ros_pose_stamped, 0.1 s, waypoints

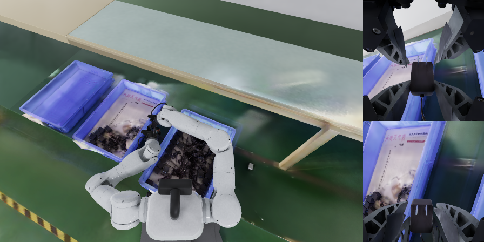R 555 152 205, 40 38 -83, -10 -89 -45, 45. L 530 166 183, 91 9 -41, -12 -89 -45, 32. Camera -118 -21 1251, 55 0 -84, 1 -100 1
right_pose: {position: {x: 0.5553, y: 0.1519, z: 0.2049}, orientation: {x: -0.953, y: 0.097, z: -0.190, w: 0.217}}
right_gripper: {position: 0.0452}
left_pose: {position: {x: 0.5298, y: 0.1659, z: 0.1832}, orientation: {x: -0.822, y: 0.175, z: -0.517, w: 0.162}}
left_gripper: {position: 0.0322}

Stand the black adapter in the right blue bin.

right_pose: {position: {x: 0.5573, y: 0.1593, z: 0.1888}, orientation: {x: -0.954, y: 0.095, z: -0.188, w: 0.212}}
right_gripper: {position: 0.0184}
left_pose: {position: {x: 0.5292, y: 0.1655, z: 0.1823}, orientation: {x: -0.823, y: 0.173, z: -0.516, w: 0.165}}
left_gripper: {position: 0.0185}
